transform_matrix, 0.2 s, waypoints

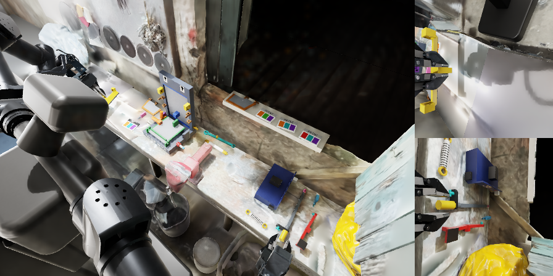R 328 -515 29, 93 8 -37, 9 -100 0, 28. L 338 525 78, 22 -50 -84, 92 39 1, 10. Camera 12 -461 824, 48 41 -77, 65 -76 0
right matrix: 0.368 0.088 0.926 0.328 0.035 -0.996 0.081 -0.515 0.929 0.003 -0.369 0.029; gripper: 0.028
left matrix: -0.324 0.920 0.223 0.338 0.771 0.393 -0.502 0.525 -0.549 0.009 -0.836 0.078; gripper: 0.010

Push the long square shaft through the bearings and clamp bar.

right matrix: 0.368 0.088 0.926 0.335 0.036 -0.996 0.081 -0.515 0.929 0.003 -0.370 0.027; gripper: 0.029
left gripper: 0.000
